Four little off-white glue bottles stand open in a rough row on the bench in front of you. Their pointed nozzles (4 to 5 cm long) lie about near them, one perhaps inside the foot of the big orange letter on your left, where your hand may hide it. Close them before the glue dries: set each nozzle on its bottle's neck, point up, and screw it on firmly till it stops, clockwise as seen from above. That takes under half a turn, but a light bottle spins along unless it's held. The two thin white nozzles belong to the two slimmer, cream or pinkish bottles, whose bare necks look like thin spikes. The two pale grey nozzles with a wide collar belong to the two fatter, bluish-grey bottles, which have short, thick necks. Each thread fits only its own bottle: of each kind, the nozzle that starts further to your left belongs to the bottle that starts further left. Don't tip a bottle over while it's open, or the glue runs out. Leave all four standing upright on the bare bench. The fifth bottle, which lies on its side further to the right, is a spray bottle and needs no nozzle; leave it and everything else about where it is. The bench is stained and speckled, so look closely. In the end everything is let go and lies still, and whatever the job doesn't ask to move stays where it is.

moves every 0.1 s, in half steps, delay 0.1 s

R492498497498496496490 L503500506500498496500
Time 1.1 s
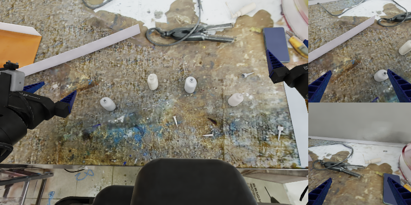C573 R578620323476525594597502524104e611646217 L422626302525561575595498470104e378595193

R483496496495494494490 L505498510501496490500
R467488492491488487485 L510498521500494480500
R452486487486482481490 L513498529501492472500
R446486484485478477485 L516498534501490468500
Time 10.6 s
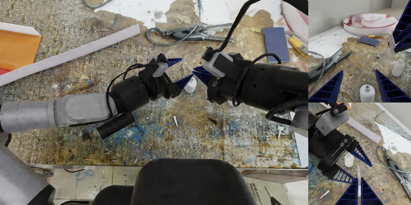C573 R515621308433555550549482585007e613590236 L516637318583522551552501415061e397598266

R502468534508512519493 L550540458496508504500
R502482520505506510493 L528524477
R504482522505506511493 L530524477498504502500e518530518
R506472534508508517493 L541532471498506502500e527540525
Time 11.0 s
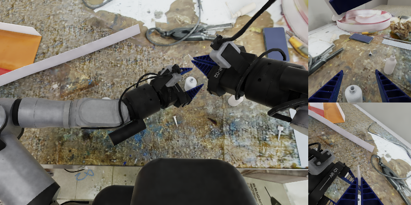C573 R515615314430543557556484581007e614591234 L524644311585524547548502412061e404602272

R506470538508510519493 L550540462496506502500
R505482524503508512493 L528522481
R509482525503508512493 L526526479498504502500
R510474535508510517493 L537536474498506502500
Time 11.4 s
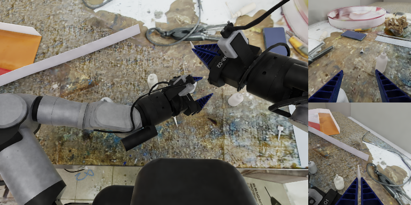C573 R515610319429534562562487578007e615591233 L532649306586526544545501411061e409607276

R512472541508510519493 L546546465496506504500
R509484523505506510493 L526528481
R513482529505508513493 L528528481498504502500e525534509
R516476538508510519493 L536534478498504502500e533544510
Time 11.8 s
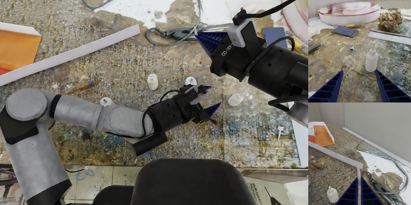C573 R517605326430523568567490573007e615592233 L539656300587528540542501409061e416612279

R520480540506510517493 L537536474496504502500
R513488523503506510493 L521520488
R514490521505504510493 L510516495
R517486524505506511493 L508514495
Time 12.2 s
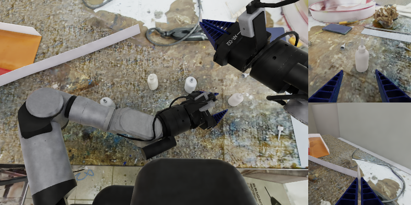C573 R520602332432512572572494569007e615594234 L545661296588530538539500408061e422617281

R519490526503506512493 L509512493
R514488521505504510493 L508510497498502502500
R514492519503504508494 L504508498
R509494513502504504493 L502504500
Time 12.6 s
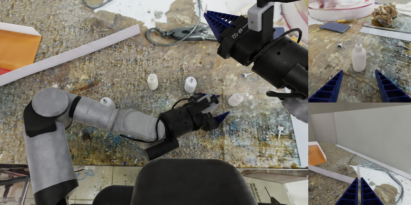C573 R523600336433505574574498567007e616597235 L547663294588531537539500408061e424619282

R509494511502504504494e502518504
R509496509
R511496509500502504493
R509494509502502504493
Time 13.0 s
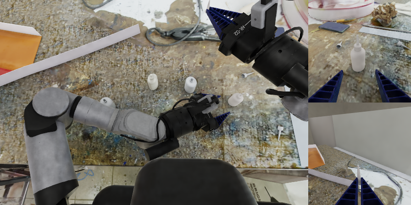C573 R524599338435503576576499565007e616600236 L547664294588531537539500408061e424619282

R509496511502502504493
R507496507
R507496505
R504498504e500508502
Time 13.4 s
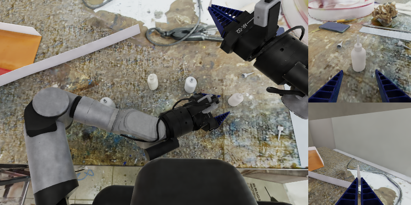C573 R525599339435501576576500565007e616601236 L547664294588531537539500408061e424619282

R504498504e500510502
R502498502
R502498502
hold
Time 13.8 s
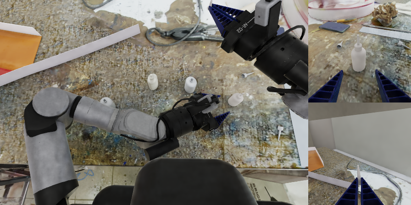C573 R526599339435500576576500565007e616602236 L547664294588531537539500408061e425619282

hold
L513506505
L525512511
L540516518
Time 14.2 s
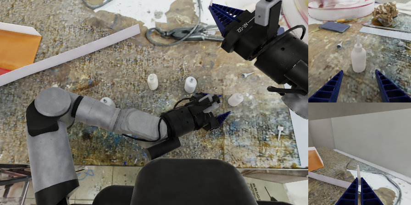C573 R526598339435500576576499565007e616602236 L549664295588531537539500408061e426620282

L547518523
L545516521e538528502
L541512522e534526500
L530508515
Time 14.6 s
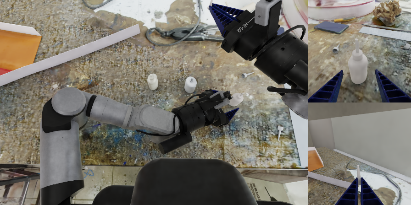C573 R526598339435500576576499565007e616602236 L558668299588531537538500408061e434624283

L519504510
L509500505500500498460
L504496502500500498460
L502496500500500500460
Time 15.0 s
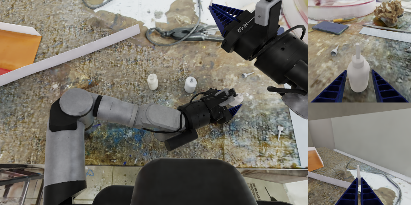C573 R526598339435500576576500565007e616602236 L561670300588531537539500408040e437626283

L502496500500500500467
L502496502502500500467
L500496502502500500467
R503492492500502496493 L500488502
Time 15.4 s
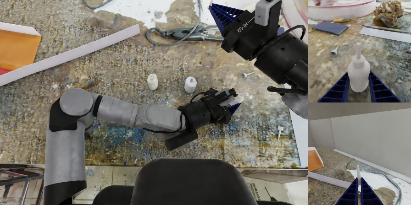C573 R526598339435500576576500565007e616601236 L561669300588531537539500408033e437625283

R506484485497502492493 L500480500
R505476471497498488493 L489456507500498498490
R504482467496498484493 L477440513
R501486476499500488493 L466436518502496500490
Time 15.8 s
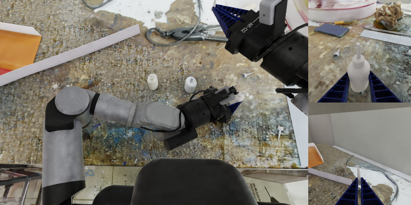C573 R527596336436507576576497565007e616595232 L559664301587531537540499408034e435621283

R500492482499500492493 L460440518502494500490
R500496486497500494493 L460448518502494500490e459470494
R499498488499500494493 L456454521500492500490e455478491
R495502487 L448456524500490498490
